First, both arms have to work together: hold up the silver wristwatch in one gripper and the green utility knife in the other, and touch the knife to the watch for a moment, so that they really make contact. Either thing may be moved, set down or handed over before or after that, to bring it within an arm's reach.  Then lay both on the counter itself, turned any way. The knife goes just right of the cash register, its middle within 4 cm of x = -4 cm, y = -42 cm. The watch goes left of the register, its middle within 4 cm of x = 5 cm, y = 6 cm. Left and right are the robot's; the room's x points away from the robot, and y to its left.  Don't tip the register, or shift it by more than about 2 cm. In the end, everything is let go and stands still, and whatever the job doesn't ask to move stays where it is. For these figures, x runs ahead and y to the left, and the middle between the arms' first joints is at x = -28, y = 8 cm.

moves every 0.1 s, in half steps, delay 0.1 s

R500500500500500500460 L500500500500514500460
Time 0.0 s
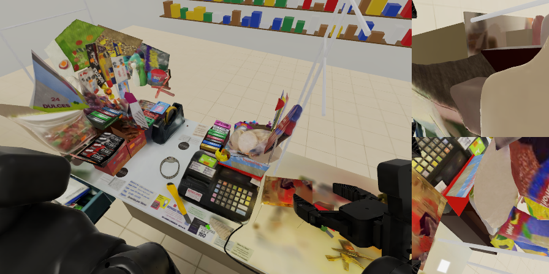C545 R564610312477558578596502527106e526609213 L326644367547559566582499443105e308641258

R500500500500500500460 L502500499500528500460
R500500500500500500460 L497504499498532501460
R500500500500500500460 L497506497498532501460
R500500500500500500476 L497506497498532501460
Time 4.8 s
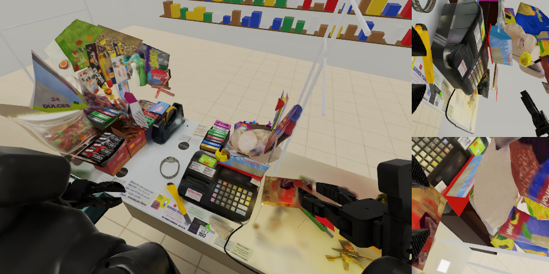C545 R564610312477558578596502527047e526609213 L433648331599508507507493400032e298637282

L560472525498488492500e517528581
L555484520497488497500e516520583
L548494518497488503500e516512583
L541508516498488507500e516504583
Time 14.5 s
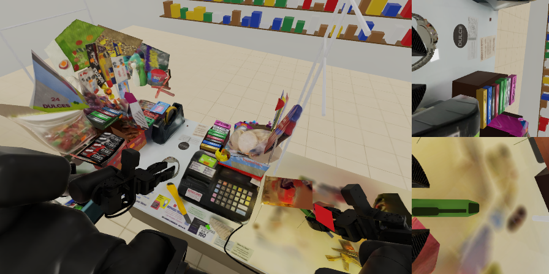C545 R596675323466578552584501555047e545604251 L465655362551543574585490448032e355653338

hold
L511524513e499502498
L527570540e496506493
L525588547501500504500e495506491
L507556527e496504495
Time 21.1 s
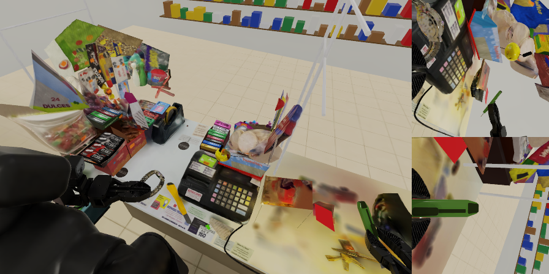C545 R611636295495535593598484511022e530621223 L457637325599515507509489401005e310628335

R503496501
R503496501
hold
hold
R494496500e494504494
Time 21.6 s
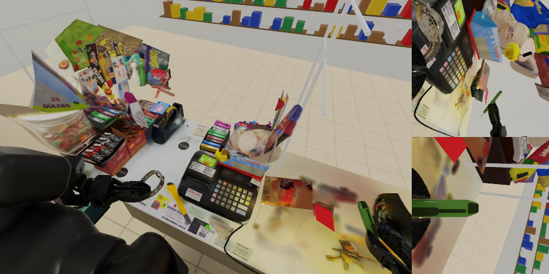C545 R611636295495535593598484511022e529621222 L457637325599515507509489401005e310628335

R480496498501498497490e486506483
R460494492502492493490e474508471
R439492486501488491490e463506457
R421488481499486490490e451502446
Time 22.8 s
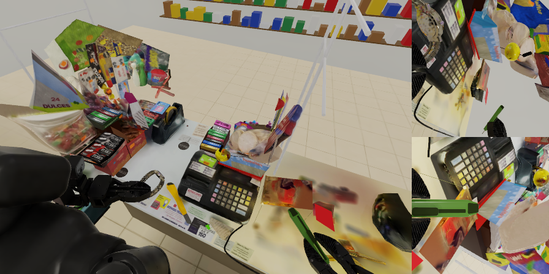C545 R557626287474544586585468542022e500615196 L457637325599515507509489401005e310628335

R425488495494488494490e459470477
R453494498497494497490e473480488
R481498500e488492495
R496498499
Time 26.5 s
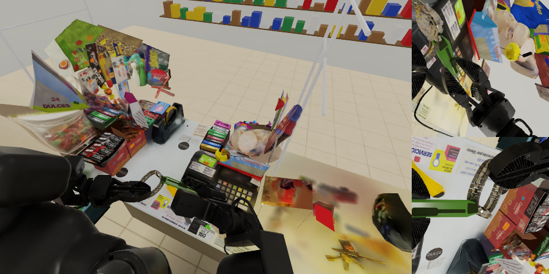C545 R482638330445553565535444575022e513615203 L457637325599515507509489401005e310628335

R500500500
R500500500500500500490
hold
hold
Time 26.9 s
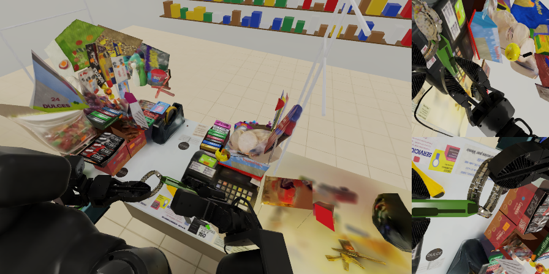C545 R482638330445553565535444575022e513615203 L457637325599515507509489401005e310628335

hold
hold
R522506497497506497490e494498495
R584518486488520489490e479496486
R664526461475540481490e460492473
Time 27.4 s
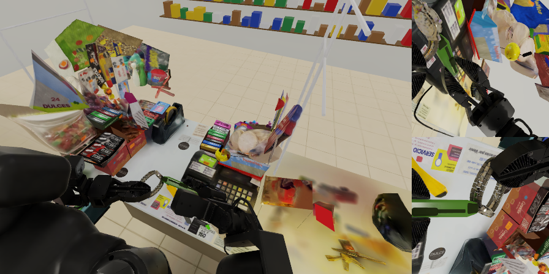C545 R488640328450557565537446575022e510614201 L457637325599515507509489401005e310628335

R723518423466560477490e442486464
R740496377462570481490e430482459
R722474341466574486490e425480461
R679456330472572490490e426480467
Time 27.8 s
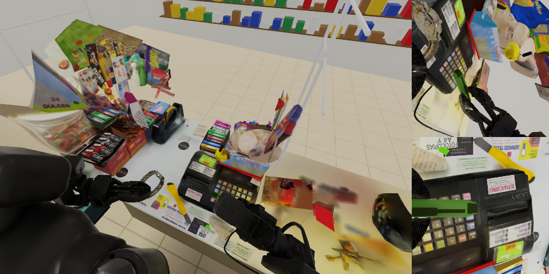C545 R532641306487578561563459566022e499612195 L457637325599515507509489401005e310628335

R624452349480558496490e440482475
R569462400489536497490e462488487
R528482457496516499490e484494495
R507496489
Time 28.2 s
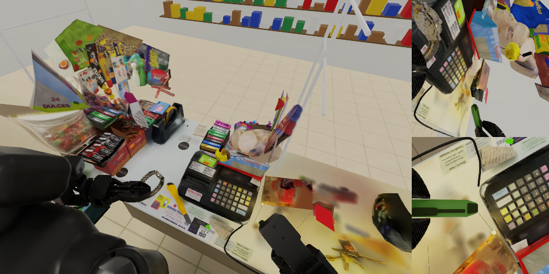C545 R548635285505584554579463549022e490609191 L457637325599515507509489401005e310628335

hold
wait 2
R504506499501504502490e501508502
R512524505504512507490e504526507
R521550512509520516490e511552515
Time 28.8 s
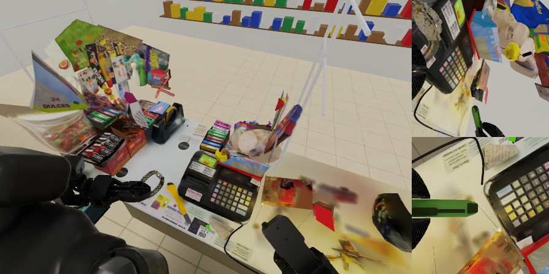C545 R549636285506584554581464547022e490611192 L457637325599515507509489401005e310628335

R523574526512528524490e519574527
R522588537511532528490e527588538
R513596553512532530490e528594550
R504598564510530532490e529594558
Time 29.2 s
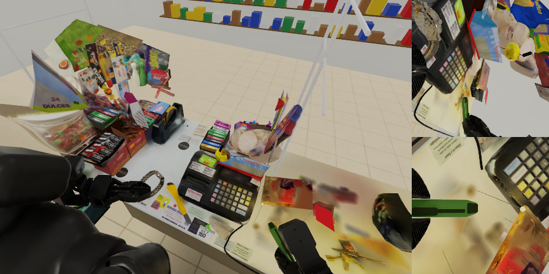C545 R555653290505581558595478523022e494626199 L457637325599515507509489401005e310628335

R493592571508528531490e529588566
R488578575507524527490e528578567
R483560571505518522490e522564562
R484544555503512516490e518546551
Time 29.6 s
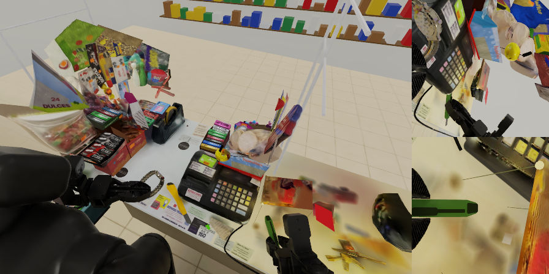C545 R554670302501580560600496504022e499641209 L457637325599515507509489401005e310628335

R487524538503506510490e510528532
R495510518e505512515
R500502506
hold
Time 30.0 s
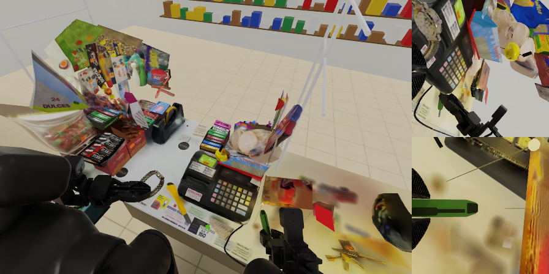C545 R552673307499579561600500502022e500645214 L457637325599515507509489401005e310628335

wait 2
L489562550497484516496e496500493
L449678636492458547496e487502485
L423714653489452558496e484500482
L446620582494474533496e491500490
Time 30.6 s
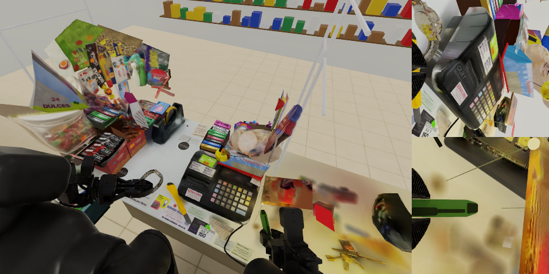C545 R552673307499579561600500502022e500646214 L448663345588539527533491406005e309628333

L486528517499494509496
L498508501
L497508499
L497508497
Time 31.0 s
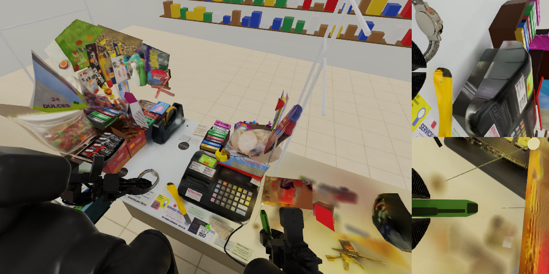C545 R553673307499579561600500501022e500646214 L447665348586542529536492407005e308628333

L497506497
L497506499
L497508499
L497508499
L497508499
L497508499
L497508499
L497506499
L497506499
L497506499
L497506499
L497506499
L497506499
L497506499
L497504499
L498504501
R500500500500500500523 L500504500500500500524
R500500500500500500523 L500504500500500500524
R500500500500500500520 L500500500500500500520
R500500500500500500508 L501494502499500498508
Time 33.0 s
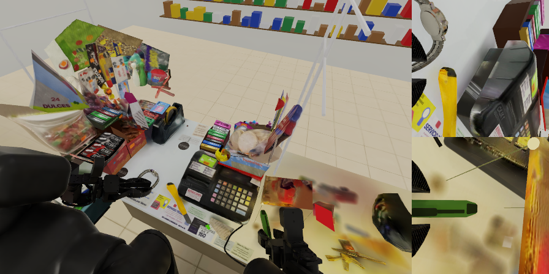C545 R553673307499579561600500501039e500646214 L447667347585543529536491407022e308629332

L503492501
L503492501
L503492503
L503490503
R500472487 L503460503
R501444477 L503430503
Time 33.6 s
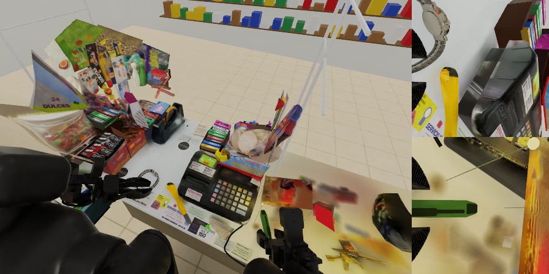C545 R552672307499579561600500502043e501645214 L446667347585544528536490407027e307628332

R504428461 L494410500
R504428453 L482410495
R504456467 L488442495
R503484489 L501470502
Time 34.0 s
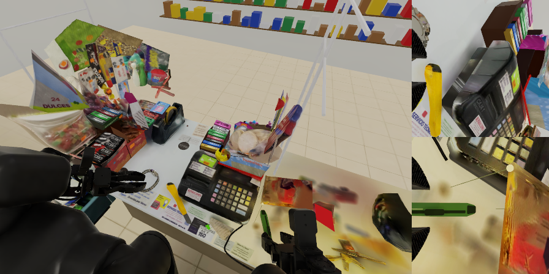C545 R553659299500579562600500501043e502641211 L443653346585543529536490407027e305622334

L503490501
L503490501
L503490501
L503490501
L504490501
L504490501
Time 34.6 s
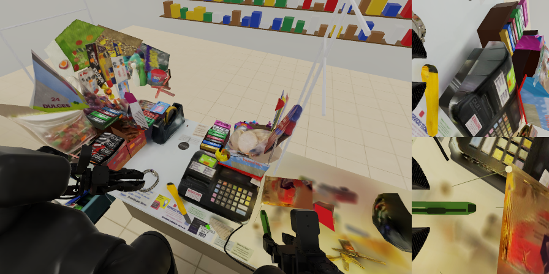C545 R553659299499579562600500501043e502640211 L443652346585543529536491407027e305621334

L502494499
L502494499
L502496499
L502496499
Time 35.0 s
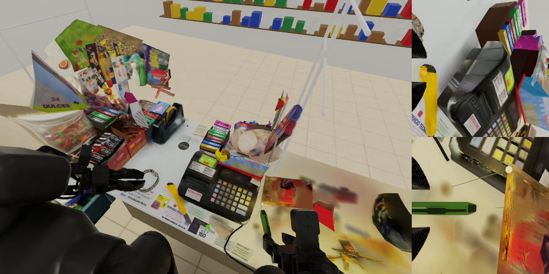C545 R553659299499579561600500501043e502640211 L444652346586543529536491407027e305621334

L502496499
L502496499
L502496499
L502496499
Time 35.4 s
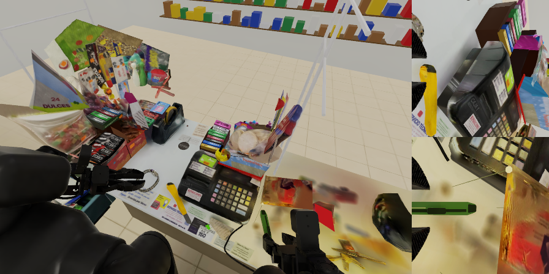C545 R553659299499579561600500501043e502640211 L444652346586543529536491407027e305621334

hold
hold
hold
hold
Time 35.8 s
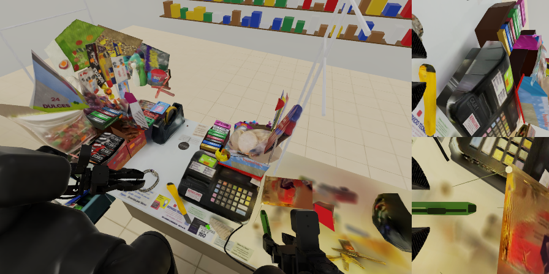C545 R553659299499579561600500501043e502640211 L444651346586543529536491407027e305621334

hold
hold
hold
hold
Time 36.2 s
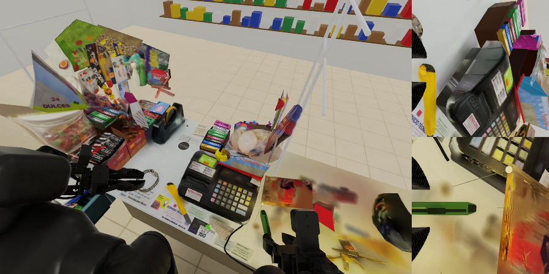C545 R553659299499579561600500501043e502640211 L444651346586543529536491407027e305621334

done
